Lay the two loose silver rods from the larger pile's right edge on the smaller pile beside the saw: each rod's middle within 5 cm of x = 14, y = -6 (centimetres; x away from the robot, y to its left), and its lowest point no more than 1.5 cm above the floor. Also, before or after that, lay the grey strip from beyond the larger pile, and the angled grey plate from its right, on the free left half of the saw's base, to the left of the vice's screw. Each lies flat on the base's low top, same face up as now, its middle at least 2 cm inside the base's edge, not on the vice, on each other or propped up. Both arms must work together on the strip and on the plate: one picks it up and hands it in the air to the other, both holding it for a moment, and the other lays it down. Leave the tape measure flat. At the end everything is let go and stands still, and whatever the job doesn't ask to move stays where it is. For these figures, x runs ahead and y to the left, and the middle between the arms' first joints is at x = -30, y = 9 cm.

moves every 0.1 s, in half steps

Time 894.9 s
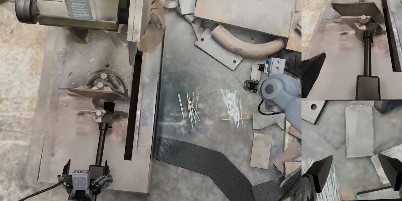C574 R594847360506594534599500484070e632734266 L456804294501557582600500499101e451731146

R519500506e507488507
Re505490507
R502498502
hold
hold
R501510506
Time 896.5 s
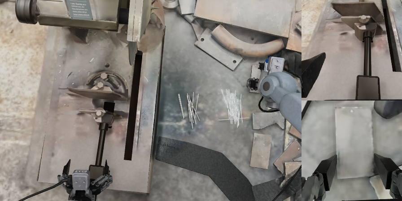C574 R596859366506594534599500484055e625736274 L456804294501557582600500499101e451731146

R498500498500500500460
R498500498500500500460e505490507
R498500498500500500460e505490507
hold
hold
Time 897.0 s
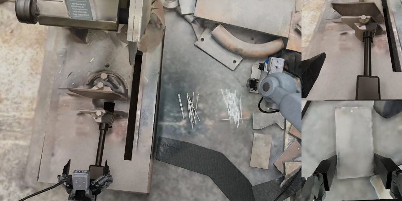C574 R596859366506594534599499484055e626735274 L456804294501557582600500499101e450731147

R492492501 L510502503498508500475
R485486504 L520502504496516499475
R467456508500496502490 L537502511496530501482
R454426512502492502490 L550502516494540503500
R432412493504472502490 L556504519492546503500
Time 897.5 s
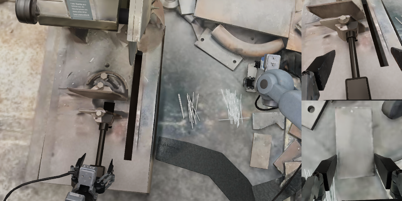C574 R590851364504594533599499489055e629732274 L465805295520561576597499475077e439732152

R420416464504452502490 L558504519492548503500
R416426435502440502490 L558506519493548505500
R413428424502436502490e549430498 L560506520493548505500
R411428422502434500490e542428505 L560506518493550505500
R411426424502432500490 L558504519493550507500e422518607
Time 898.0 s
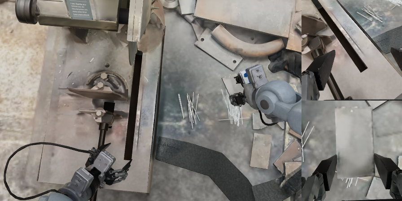C574 R571833347486594531591500542055e640718273 L481807299548567556577499436077e418737172

R411436422500432502490 L556506521495548509500
R413446424502434502490 L558506521495548507500
R415460425502436502490 L558506519495548507500
R415468423500434502490e496466534 L554506523497548510500
R417470423500434500490e489468543 L556506521497548510500
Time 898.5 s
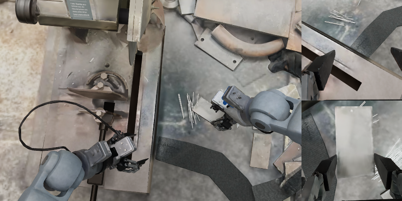C574 R550824327471594517552501586055e642709276 L496808302562574528542499409077e408742201

R419470425502434500490 L558506521497548510500
R413470422502434502490 L560506522499548510500
R415470423502436502490 L556506523501546510500
R431474441502450502490 L542504517499534506500
R447478457500462502490e470478549 L529502514499522504500
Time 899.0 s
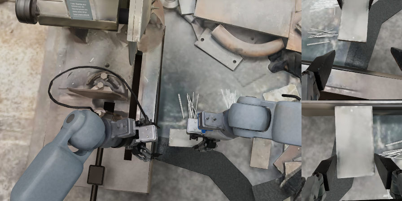C574 R532818308466594500502501600055e636706286 L509809306562578504507500400077e411746227

R474488481500480500490e480480534 L511504507499510504500
R490492499502492500490 L506502503
R498496504
R498496504
R496496503
R496496503
R498496504
R498496504
R498496504
R496496503
R496496503
R496498503
R498498504
R498498504
R498498502
R498498502
R498498502
R498498502
R498498502
R498498502
R498498502
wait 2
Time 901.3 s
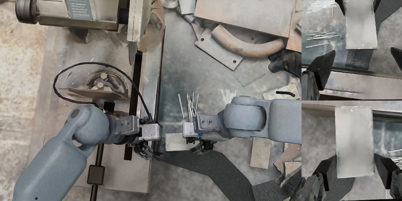C574 R530817307466594498496500600055e634704290 L510810307561579502504500400077e413747231

L510510499
L522520501
L536532499
L543540497
L531534496
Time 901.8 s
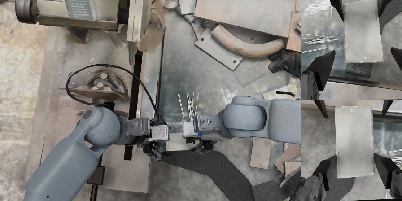C574 R530817307466594498496500600055e634704290 L517816307561579502504500400077e417750232

L517522496
L504510501500500500460
L504504501500502498460
L500502500500500498460
L500502498500500500460
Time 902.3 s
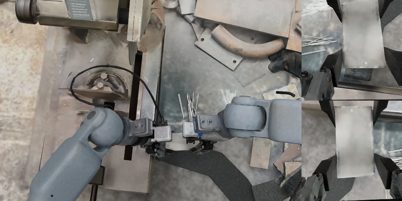C574 R530817307466594498496500600055e634704290 L518818307562579502504500400054e419751233

L500500498500500500460
L500500498500500500460
hold
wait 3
R500500500500500500516
R500498500500500500516
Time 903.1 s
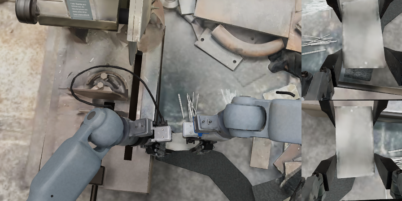C574 R530817307465594499496500600061e634703290 L518818306561579502504500400054e418751232

R500498500500500500515
R504502499500500500505e494482513 L499498504
R518486500500502498500e505466509 L469498504
R534472502 L439498502
R570486519499500490500 L393498503
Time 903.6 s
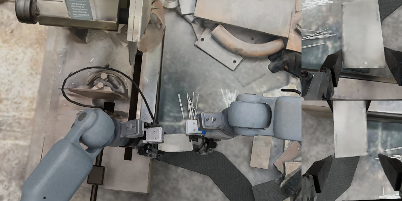C574 R533813308466594499496500600070e636698290 L510818306562579501503499400054e414748230

R601512533500500484500 L371496500
R623536548501502480500 L355500502
R629548551501504478500 L357500502
R629558551501504478500 L357500500
R625564546499504480500 L353500502
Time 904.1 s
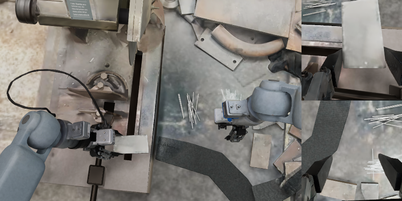C574 R560821319480598500496499600070e639693287 L476818305562578501502500400054e401737222

R623576544499504480500 L352502503
R621584544501502480500 L354504506
R618588537499502480500 L356510520
R620588537499504480500 L356516536
R599572531500502484500 L363522547
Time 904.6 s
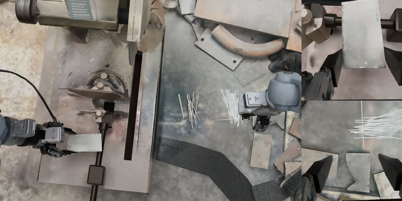C574 R586840331495600501497499600070e636697290 L441821307562579501502499400054e396731223

R580556520500502486500 L373530546e502492561
R545530508499502492500 L411558531e510502562
R522512501 L440584513
R511504495 L476584499
R509504495 L484564502
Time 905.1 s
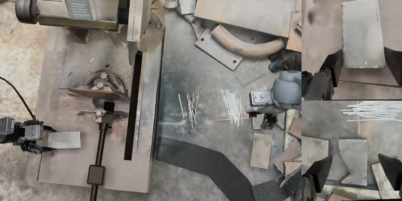C574 R593845333498600501497499600070e634699292 L425837312562579501503499400054e401733235

R509504495 L489534507
R509504495 L495518505
R509504495 L497506506e495490509
R509504495e493494509 L499504504e491486509
R509504495e493494509 L496506498500500502516
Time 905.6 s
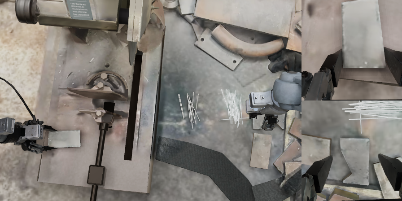C574 R593845332499600500497500600070e634699292 L425840313562578502504500400055e402733239

R506502501 L497504496500500502516
L497504496500500502514
L497504496498500502505
L496502498
L496502498
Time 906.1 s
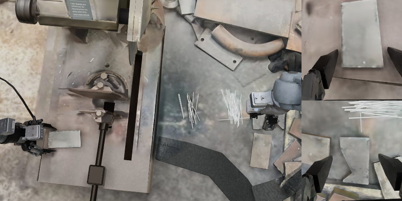C574 R594846332499600500497500600070e633699293 L424840313561579502504500400069e401733238

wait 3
R500512500 L498490498
R498524500 L498478500
R499544496 L504454497
R500556498 L509440493
R502552496 L517434490
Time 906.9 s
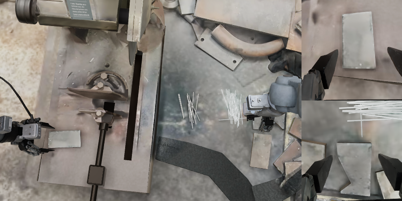C574 R593854332499600500497500600070e629704295 L425831312561579502504499400069e397729233

R504540499 L524434487
R504526499 L522448487e469460474
R502516500 L515464490e476464485
R502508498500500500460 L507484493
R498504500500500500460 L504494501
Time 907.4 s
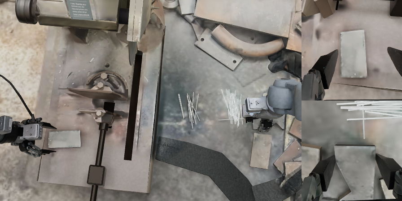C574 R593859332499600500497500600060e627707296 L428822309561579501503499400070e391722228

R500502500500500500460
R500502498500500500460
R500502498500500500460
Le496490501
Le496490501
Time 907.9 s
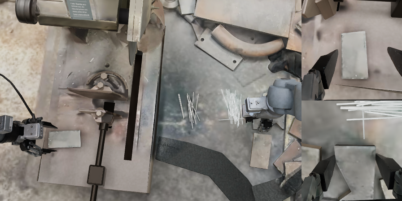C574 R593859332499600500497500600060e627707296 L429822310561579502504499400070e391721228

L496500498
hold
R492492499 L510496499500496500517
R486484498 L522492499500494498517
R466454500500504500490 L547486492500490498512
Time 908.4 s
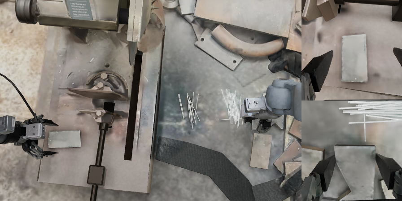C574 R592857332500600500498500600060e627706296 L431821310561579504508499400085e390720227

R455428502500508500490 L566482490502484500500
R439424502500530502490 L584476486500482500500
R435432502502550502490 L593474484500482498500
R436442496502558502490 L593472486500484498500
R436446494501562504490 L591474481500484498500
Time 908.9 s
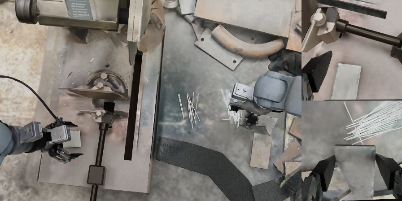C574 R579842331499600500537501593060e630700295 L451816308559579516526500403086e387716218

R444446497500560500490 L592474487502482498500
R449442502500562498490e466438542 L593476484500482500500
R448442499500564498490e483464520 L594482488500482498500
R444444497502564498490 L594486492500480498500
R440454496502562500490 L598492494500480498500
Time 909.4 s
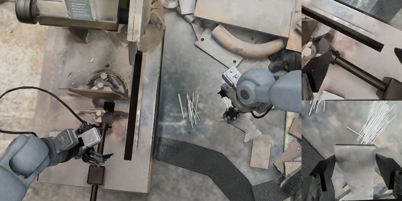C574 R566829330501600500583499556060e625691302 L471812307554580527545500411086e389719214

R436464496502562502490 L601492495501480496500
R438474494500562502490e480500516 L599494496501480496500e535562492
R437478492499560504490e478504517 L595496496500480498500
R442478497502560502490 L597494498500480498500
R444478497502562500490 L597494498501480496500
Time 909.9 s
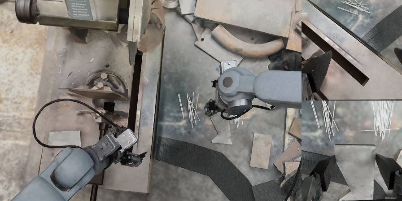C574 R553824329501600501600499500060e621694305 L494812308548579538561501421086e398734214

R437478492500562502490 L597494498501478496500
R436478494499562504490e493560489 L593496498498478498500e509508586
R438478494500562502490e496574481 L587498497500484502500e516510593
R435480490499566504490 L585496499502486500500
R442484493499550504490 L567498496500490498500
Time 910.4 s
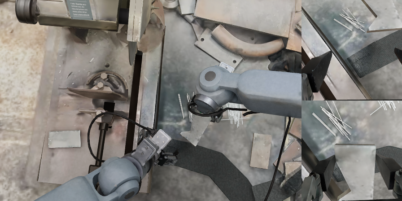C574 R540819327501600500584499445060e618706304 L515811308541579546575500434086e406741227

R458486497499534504490e492550485 L545498496500492498500e526518532
R480492499500518502490e500540482 L516500500e509504521
R488496498500506502490 L508500499
R496496501
R496496503
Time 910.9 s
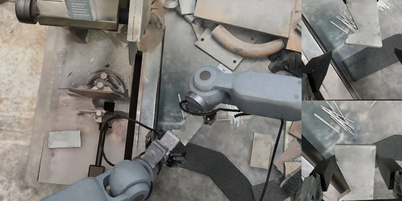C574 R536818327501600499577499436060e617711302 L519812308540579547577500436086e408743231

R495496505
R495496505
R496496503
R498496504
R498496504
R498496504
R498496504
R498496504
R498498502
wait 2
L509510509
L516520518
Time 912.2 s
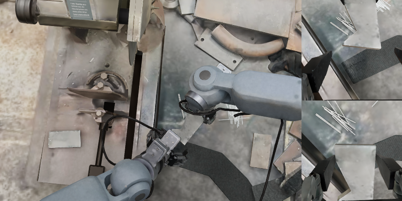C574 R536818327501600500577499436060e616711302 L520813309540578548577500436086e409744232

L521532527e516500548
L522542531e517496561
L513534526
L506524513
L501512504498502502460e498486532
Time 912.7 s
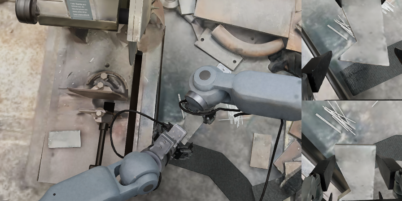C574 R536818327501600500577499436060e617711302 L524819314540579547577499436081e413744241

L500504502498502500460e491478537
L495498505502500502460
L498500498500500500460
L500500498500500500460e495482526
L500500498500500500460e492476533
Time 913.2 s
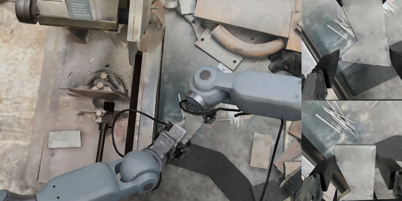C574 R536818327501600500577499436060e617711302 L524820315540579547577499436065e412740247

hold
hold
hold
hold
R500500500500500500514
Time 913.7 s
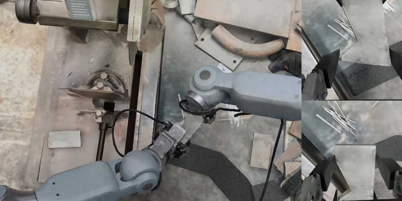C574 R536818327501600500577499436060e617712302 L524820315540579547577500436065e411738249

R500498500500500500510
R500498500500500500509e506526483
Re509532479 L501496504e496480528
R521500509 L479496487500502498490e476464517
R541492527 L457494476502506500490
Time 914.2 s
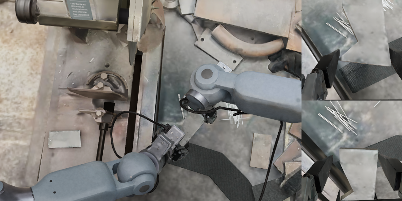C574 R537816329500600500578500437069e619714299 L521820312540579546576499435065e407733250

R584482541 L413498467502516502490
R612476542e569488448 L387494468502526500490
R605480531e564496444 L359496480502530502490
R573488511 L359494486500530500490
R538496501 L360494490500530500490
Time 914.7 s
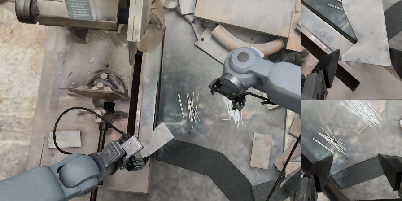C574 R557811336500600500577500436069e630711291 L492819303552579534557498418065e389712238

R518502498 L354498492502530502490
R504504497 L354500490502530502490e469444440
R504504497 L352500489502530502490e479460445
R504504497e503514490 L352500493502528502490
R504504497e503516488 L352502491502528502490
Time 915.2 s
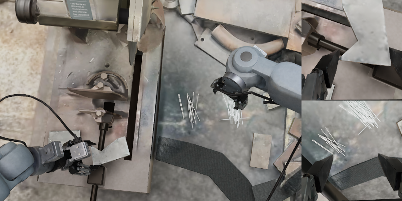C574 R557811337500600501577500436069e631711290 L458819297560579517529499404065e382699227

R505506495 L350508491502528502490
R506506497 L349516485502526502490
R506506497 L357526484502524502490
R506504497 L367532485500522502490e508528513
R508504497 L408562492500512502490e515550524
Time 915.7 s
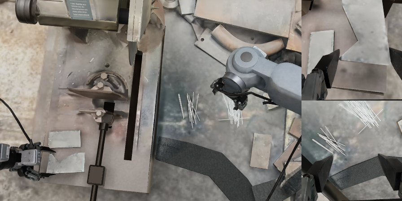C574 R557811336500600500577500436069e631713289 L426825292562579502504500400065e383700228

R508504497 L441586503
R506504497 L474582497
R508506497 L482564498
R508506497 L488538500
R508504497 L494522499
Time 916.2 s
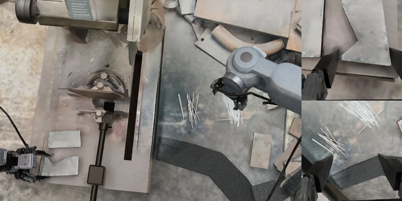C574 R557811336500600500577500436069e631713289 L421839291562579502504499400065e387711234

R508504499 L496508501
R508504499e503510492 L499504504
R508504499e503510490 L500504502500500500515e503512492
R504506497 L500504502500500500515e503512490
R506506497 L500504502500498500514
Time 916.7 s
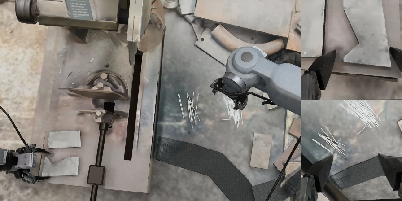C574 R557811336500600500577500436069e631714288 L421840292562578502503500400077e388712233

R508506497 L498504498500498502505
R508506497 L498504498
R508504497 L496502498
R508504499 L494502497
R506504499 L494502497
R506504499 L494502497
R506504499 L494502497
R506504499 L494502497
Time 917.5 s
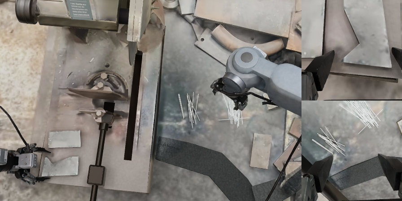C574 R557811336500600500577500436069e631714288 L421840292561579503504500400080e387712233

R506504499 L496502498
R504502499
hold
L490480499
L484458498
L464418497
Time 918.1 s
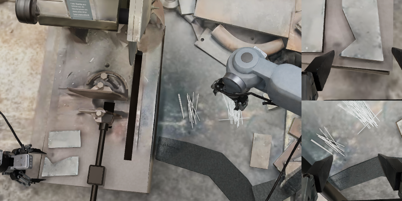C574 R558811336500600500577500436069e631714288 L418835290561579502504499400080e386709230

L454390496
L454400500
L467422502
L490460503e496492481
L496486503e501504492
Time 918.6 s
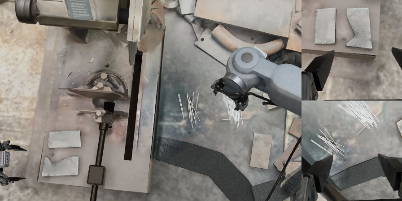C574 R558811336501600500577500436069e631714288 L409817290561579503505500400080e382698222

L506500501
L504500499
hold
hold
hold
